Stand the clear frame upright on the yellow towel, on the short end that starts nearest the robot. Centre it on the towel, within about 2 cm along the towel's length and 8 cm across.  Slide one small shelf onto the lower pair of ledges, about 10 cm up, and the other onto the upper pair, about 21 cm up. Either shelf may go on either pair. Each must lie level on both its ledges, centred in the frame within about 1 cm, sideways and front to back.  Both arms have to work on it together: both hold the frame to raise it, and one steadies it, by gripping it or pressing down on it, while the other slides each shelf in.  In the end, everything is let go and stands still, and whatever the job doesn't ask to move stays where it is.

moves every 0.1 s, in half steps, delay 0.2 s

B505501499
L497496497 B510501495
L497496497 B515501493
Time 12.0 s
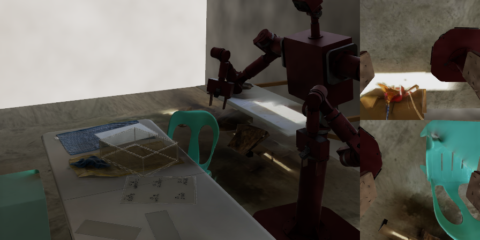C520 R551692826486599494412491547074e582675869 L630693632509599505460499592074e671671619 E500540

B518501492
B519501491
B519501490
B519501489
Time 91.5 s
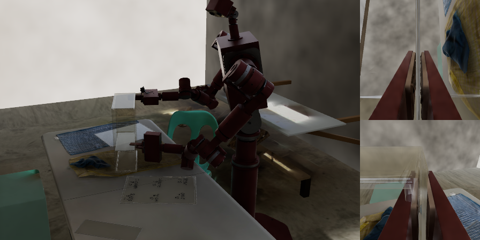C520 R433663776400501491491500600002e543689838 L440710734402501521500600499003e522675656 E522560

L500500500502500501522
L500500500502500501522
L500500500500500500508
hold
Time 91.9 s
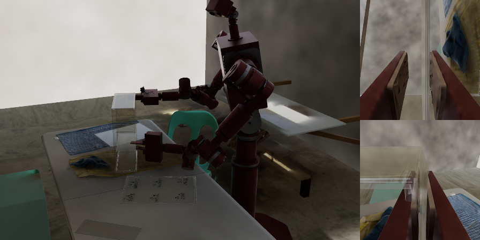C520 R433663776400501491491500600002e543689838 L440710734402500521500600500024e522676656 E522560

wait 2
L512500498
L521500496
L527500496
L528502494
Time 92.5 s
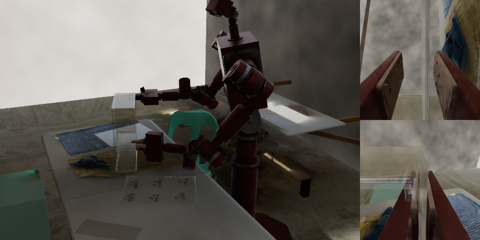C520 R433663776400501491491500600002e543689838 L442710734402500522500600500024e523676656 E522560

L526502495
L522500487500498500513
L522500483500500500513
L521502480
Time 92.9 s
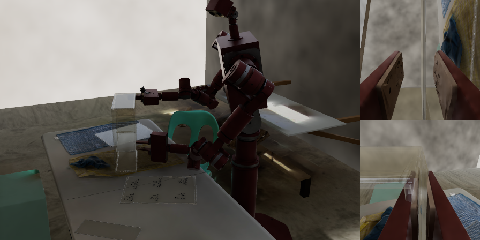C520 R433663776400501491491500600002e543689838 L448710732402500521500600500035e524678652 E522560

L517500483
L517500483501498498513
L518500481501500498513
L519500480
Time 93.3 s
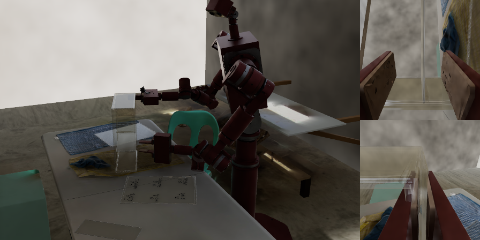C520 R433663776400501491491500600002e543689838 L452710729402501521501600500046e525679649 E522560

L516500483
L516498483500498500514
L517498479500498500514
L519498480
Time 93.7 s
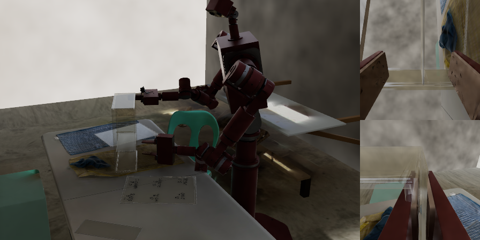C520 R433663776400501491491500600002e543689838 L456710725402501521501600500060e527680644 E522560

L516498483
L514496482500500500510
L513494479500500500510
L513492479
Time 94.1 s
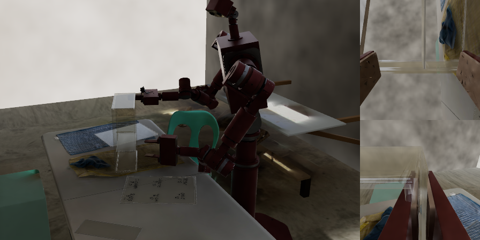C520 R433663776400501491491500600002e543689838 L459709721402501521501600500071e528680640 E522560

L512494481
L510488480
L508482480
L506480481
